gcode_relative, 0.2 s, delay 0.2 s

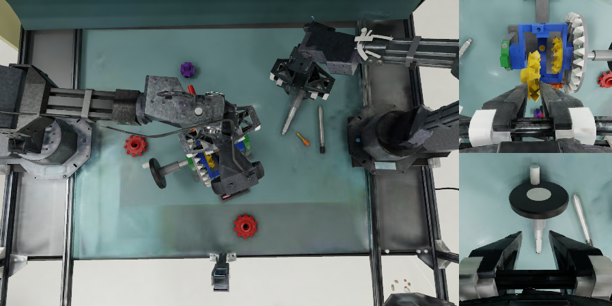R 120 -213 87, -8 -13 -99, -45 -88 15, 39. L -31 -4 212, 4 -4 -100, -36 93 -5, 13. Camera -161 -10 797, 16 -2 -99, -2 -100 2

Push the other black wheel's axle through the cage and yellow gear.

T1 G91 G1 X0.0 Y0.3 Z-0.5 A-0.1 B-0.1 C0.1 S39.5
T2 G91 G1 X0.0 Y0.0 Z0.0 A0.0 B0.0 C0.0 S0.0
